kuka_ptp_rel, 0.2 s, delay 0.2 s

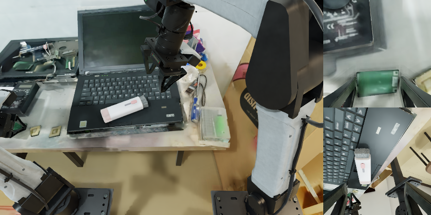R joints 32 113 105 -82 -20 93, 284 19 174, -18 28 -94, -87 -49 2, 74. L joints 58 104 52 -29 23 66, 224 467 15, 41 -8 -91, -17 -99 1, 57. Camera -85 -3 570, 57 1 -82, 2 -100 0

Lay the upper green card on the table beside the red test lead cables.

R: GRIP(73.9)
L: PTP_REL {A1 0.19, A2 -4.74, A3 -1.26, A4 -0.62, A5 0.20, A6 0.16}
L: GRIP(66.3)
